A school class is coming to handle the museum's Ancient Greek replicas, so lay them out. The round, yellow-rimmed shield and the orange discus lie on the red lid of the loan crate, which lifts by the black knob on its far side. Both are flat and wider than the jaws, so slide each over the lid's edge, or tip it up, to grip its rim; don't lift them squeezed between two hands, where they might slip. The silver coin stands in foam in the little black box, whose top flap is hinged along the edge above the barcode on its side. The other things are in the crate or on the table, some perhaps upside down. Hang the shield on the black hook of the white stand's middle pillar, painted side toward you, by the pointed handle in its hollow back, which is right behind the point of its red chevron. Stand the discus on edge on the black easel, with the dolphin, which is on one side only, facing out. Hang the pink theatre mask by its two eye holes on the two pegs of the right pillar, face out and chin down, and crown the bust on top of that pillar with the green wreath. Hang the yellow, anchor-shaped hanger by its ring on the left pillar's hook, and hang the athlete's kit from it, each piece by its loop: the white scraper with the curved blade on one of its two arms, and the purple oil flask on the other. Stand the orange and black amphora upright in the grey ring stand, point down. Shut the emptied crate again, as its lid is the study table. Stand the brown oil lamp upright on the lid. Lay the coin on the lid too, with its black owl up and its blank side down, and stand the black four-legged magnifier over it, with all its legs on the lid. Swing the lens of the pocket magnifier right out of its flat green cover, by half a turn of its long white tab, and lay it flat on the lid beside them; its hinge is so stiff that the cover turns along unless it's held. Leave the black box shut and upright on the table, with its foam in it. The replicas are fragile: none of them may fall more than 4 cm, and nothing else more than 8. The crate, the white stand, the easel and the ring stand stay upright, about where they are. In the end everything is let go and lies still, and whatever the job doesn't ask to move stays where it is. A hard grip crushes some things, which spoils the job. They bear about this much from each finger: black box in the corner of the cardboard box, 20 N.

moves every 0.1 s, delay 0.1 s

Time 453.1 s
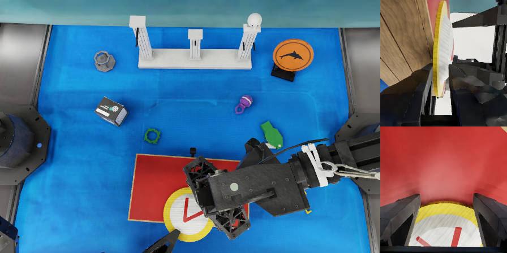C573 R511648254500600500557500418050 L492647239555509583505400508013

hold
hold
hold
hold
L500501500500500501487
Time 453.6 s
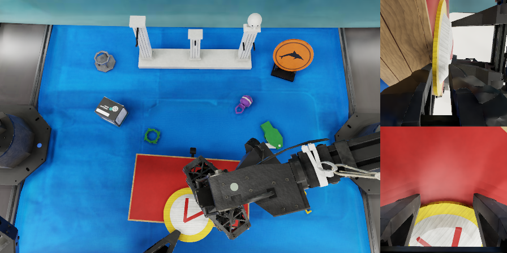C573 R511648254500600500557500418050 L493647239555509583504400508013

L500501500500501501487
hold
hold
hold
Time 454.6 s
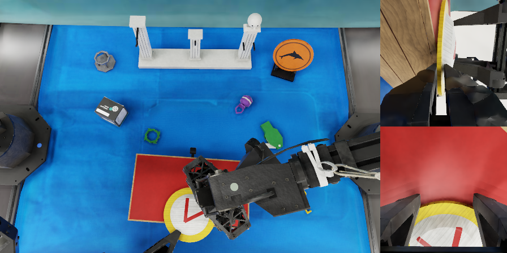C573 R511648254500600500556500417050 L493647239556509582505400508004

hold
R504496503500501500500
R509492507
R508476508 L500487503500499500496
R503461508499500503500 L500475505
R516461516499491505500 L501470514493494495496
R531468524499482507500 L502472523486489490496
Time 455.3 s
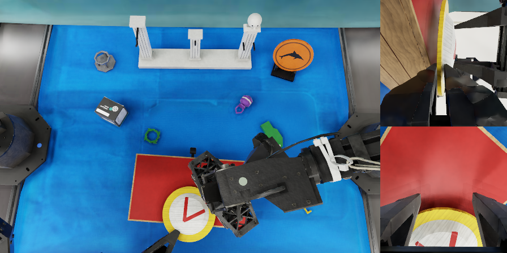C573 R515642256501600500558500418050 L492644240555511583505401509004

R544474533500474511500 L503477534478484485496
R548476537500470515500 L503480539474481482496
R550478539503470519500 L504481540472478481496
R549479539505471521500 L506481539472477480496
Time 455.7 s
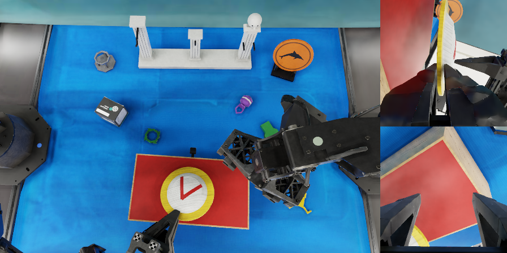C573 R530633267487599498581509442050 L493636251541525588484407534004

R549481538508473524500 L507480537473476478496
R548483538511475526500 L509478533474476476496
R543485534514480526500 L508480533475475477496
R537487531515485525500 L507481534476475477496
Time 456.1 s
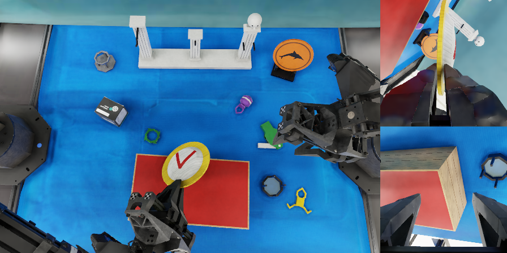C573 R548625280458591499588540475050 L494631264524544586450429550004

R520493519510491516500 L507483535477473477496
R505496509505497507500 L508485535478472477496
R498500502 L508487535480471477496
R497502500 L508488535481471477496
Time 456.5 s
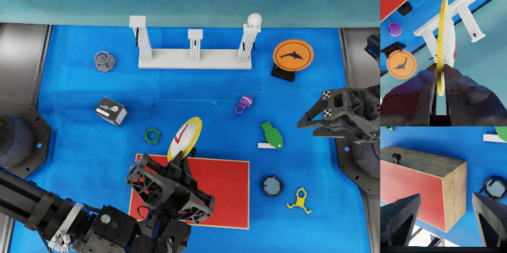C573 R555622286442581503580558488050 L495627277510562578420459543004

R497502500 L508489534482470478496
R497502500 L508490535482469478496
R497502500 L508492536483468479496
R497502500 L508493536484467479496
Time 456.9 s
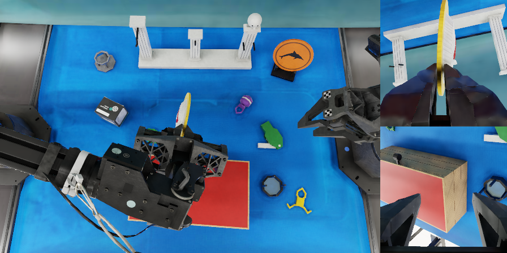C573 R555621286441581503580559488050 L496626289499576565402487514004

R497502500 L508495535485466480496
R498502500 L509498535486466480496
L510501536486466482496
L510503537487465483496
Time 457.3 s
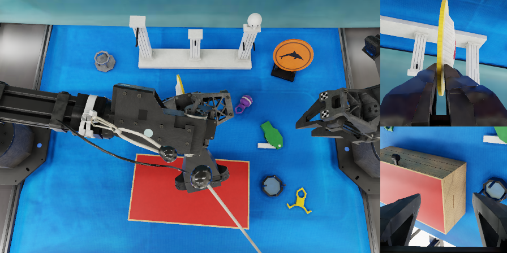C573 R555622286442581504581558489050 L497626302493587549404507473004

L510505537487464483496
L511509538488464484496
L511510537488464485496
L511511538488463486496
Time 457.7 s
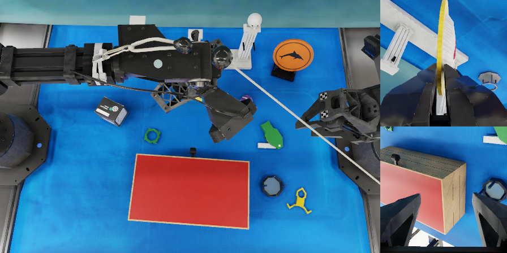C573 R555622286442581504581558489050 L499628315492594532427516434004

L511510539488463486496
L511510539488463487497
L511510541488463487496
L511511543488463488496
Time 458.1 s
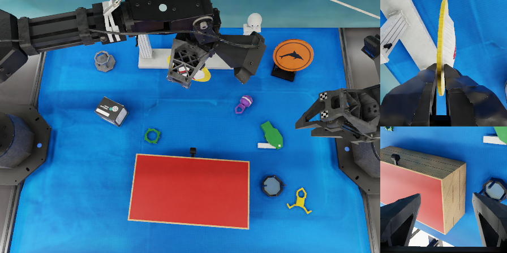C573 R555622286442581504581558490050 L500631328495599515466512407004

L510510543491472490496
L509510543494481493496
L507506526497490496496
L506503509499496498496
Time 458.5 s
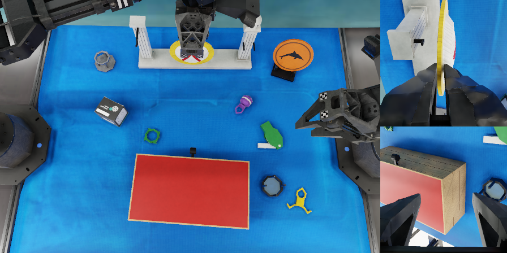C573 R555622286442581504581558490050 L501635343500600504497504400004

L507499499
L508500497
L508499497
L508499498
L508499498
L508499498
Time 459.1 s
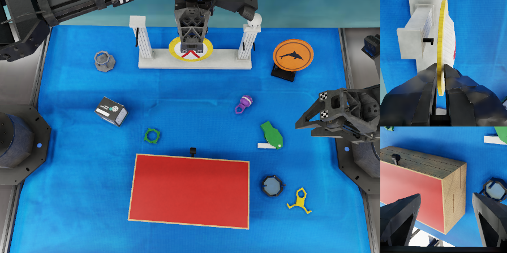C573 R555622286442581504581558490050 L501635344500600504498504400004

L505500498
L503500499
L502500500
hold
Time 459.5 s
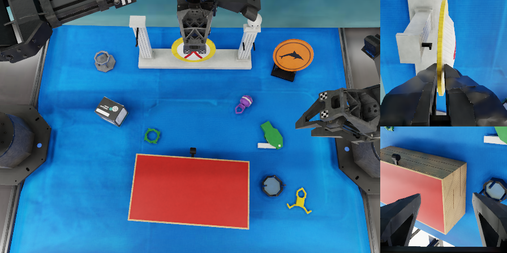C573 R555622286442581504581558490050 L502635344501600504499504400004

hold
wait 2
L501500507500499499497
L502499513501499498497
L501498517
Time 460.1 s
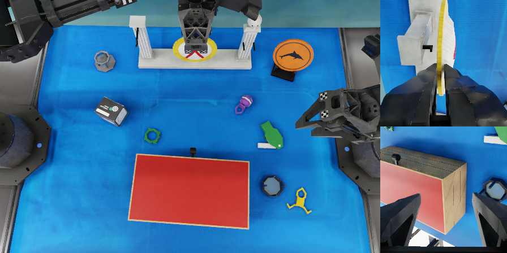C573 R555622286442581504581558490050 L503635344502600504499504400004

L499498519
L497499517501500500497
L497500514
L496504508
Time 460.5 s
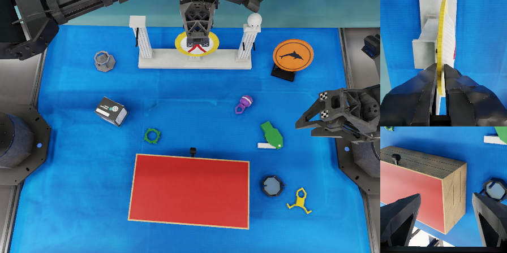C573 R555622286442581504581558490050 L504635348504600505500505400004

L494507505500500502497
L493510503
L492514501499500503497
L493514500
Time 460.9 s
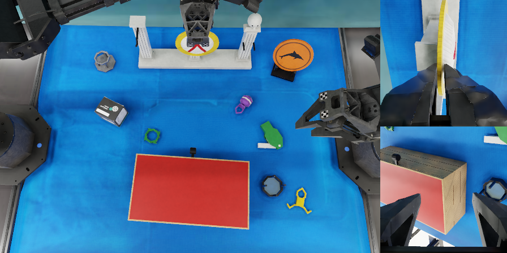C573 R555622286442581504581558490050 L504637349504600505499505400004

L494512501
L497506501500501501497
L499501501500501500497
hold
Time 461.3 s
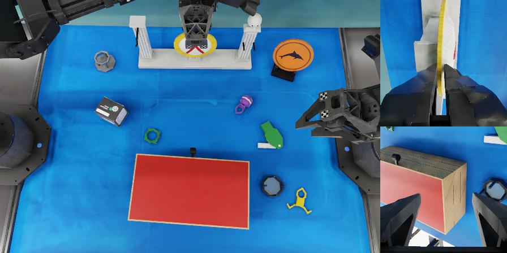C573 R555622286442581504581558490050 L503638349503600505499505400004

L499502501
L499502501
L499502501
L499502501
L499502501
hold
L499502501
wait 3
L499501501500500500520
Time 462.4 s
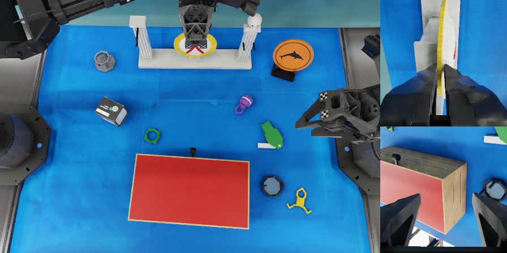C573 R555622286442581504581558490050 L503638349503600505499505400004

L499501501500500500520
L498501500500499500514
hold
L498498500
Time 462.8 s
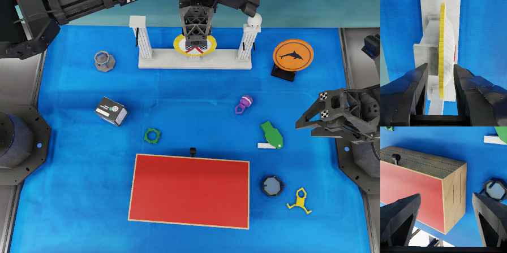C573 R555622286442581504581558490050 L503639349503600505498505400023

L499498500
L500497500
L500497500
L500497500
L500497500
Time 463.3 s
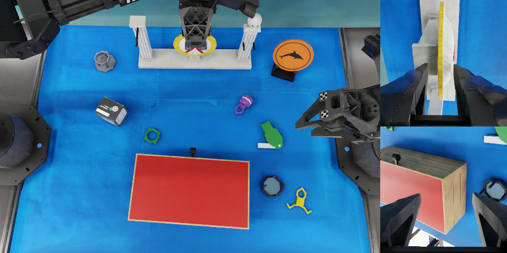C573 R555622286442581504581558490050 L503639349503600505499505400023

L500497500
L500497500
hold
hold
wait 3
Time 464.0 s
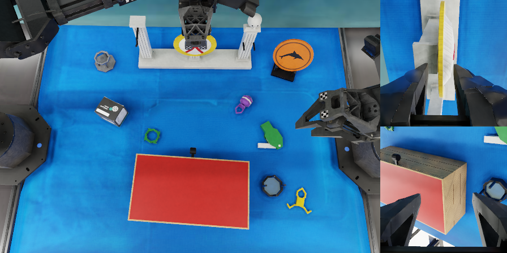C573 R555622286442581504581558490050 L503639349503600505499505400023

hold
L501484499501500499500
L502468498
L503460493500504498517
L503462488500508498517
L501476470497521499510
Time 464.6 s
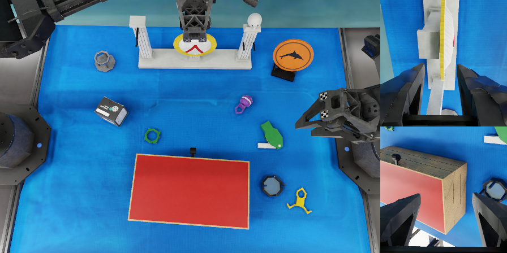C573 R555622286442581504581558490050 L502630348503600505498505400034

L499489454494531500500
L499495443493538499500
L500497441492540497500
L500500442492539496500
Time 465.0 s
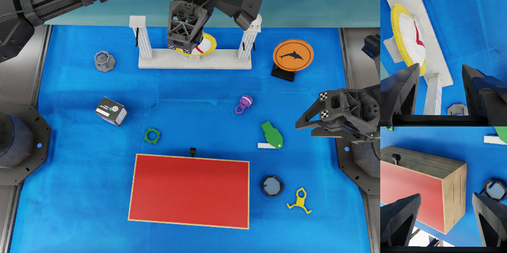C573 R555622286442581504581558490050 L502625334506600498461500408040

L500503443492539496500
L500509442492539496500
L500514441491539497500
L499524441490539498500
